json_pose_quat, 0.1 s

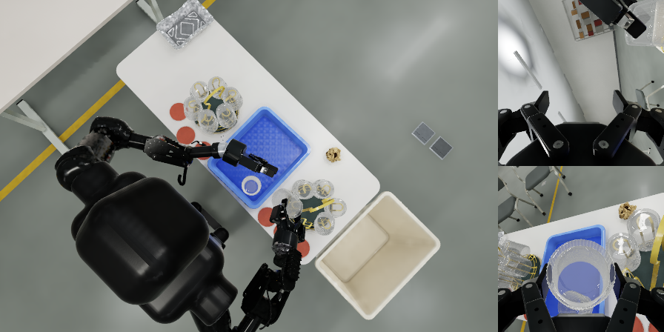R 321 -243 310, 73 41 -55, 12 -87 -49, 69. L 344 -130 430, 32 -95 7, 29 2 -96, 87. Camera 211 -150 1388, 9 9 -99, 72 -70 0
{"right": {"position": [0.321, -0.243, 0.310], "rotation": [0.254, -0.880, 0.049, -0.398], "gripper": 0.069}, "left": {"position": [0.344, -0.130, 0.430], "rotation": [0.218, -0.013, 0.681, -0.699], "gripper": 0.087}}

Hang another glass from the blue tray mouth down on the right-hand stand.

{"right": {"position": [0.321, -0.241, 0.302], "rotation": [0.217, -0.892, 0.034, -0.396], "gripper": 0.055}, "left": {"rotation": [0.218, -0.014, 0.681, -0.699]}}
